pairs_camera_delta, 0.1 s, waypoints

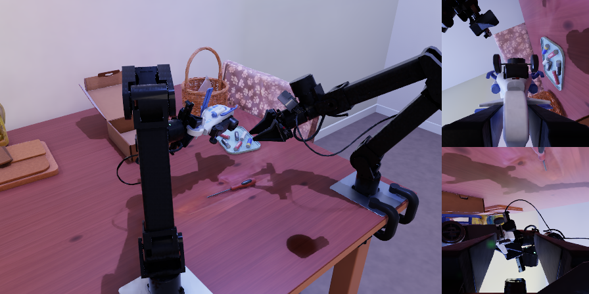R 94 -32 1063, -90 42 6, 13 39 -91, 46. L -56 -65 1088, 67 -23 71, -36 73 58, 24. Camera 633, 0 -87 -50

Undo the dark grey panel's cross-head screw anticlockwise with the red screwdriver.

R: position x=-15 y=+42 z=-3 rotation rx=+3.4 ry=-13.1 rz=-1.7 grip=-1 | L: position x=-2 y=-7 z=+1 rotation rx=-21.9 ry=+14.6 rz=-17.7 grip=-24
